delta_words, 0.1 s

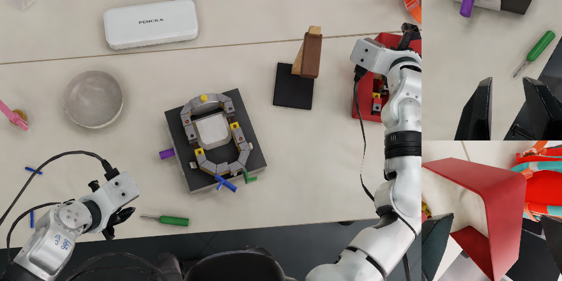R 359 801 384, 22 64 73, 21 -77 61, 78. L -153 823 87, 41 87 28, 57 0 -82, 28. Camera 938, 0 97 24, 100 0 0

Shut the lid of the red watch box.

R right 9 up 3 cw 1 tipright 2 close 1 L right 0 tipaway 0 open 1
